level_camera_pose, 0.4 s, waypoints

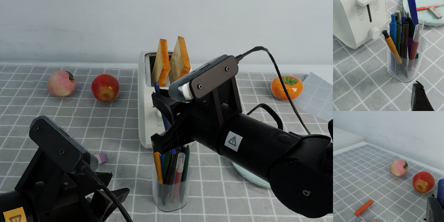R 0 267 321, -67 19 72, 73 -4 68, 6. L -66 333 209, 54 56 62, 75 1 -66, 28. Camera 525, 2 67 74, 100 -3 0
R500567330433519572573496568006 L484583302554556562575501434028

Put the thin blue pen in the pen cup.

R496565329430510571571498570002 L483583302554556562575501434028
